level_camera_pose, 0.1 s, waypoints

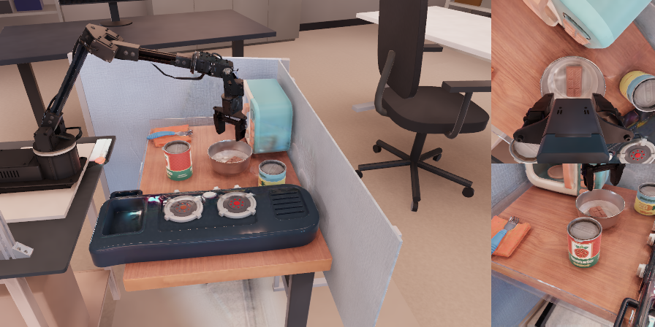R -37 432 811, 2 100 5, 80 1 -60, 54. Camera 537, 0 55 84, 100 0 0
R491608453502600505580501440054

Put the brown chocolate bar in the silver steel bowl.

R490607453501600504580502439056
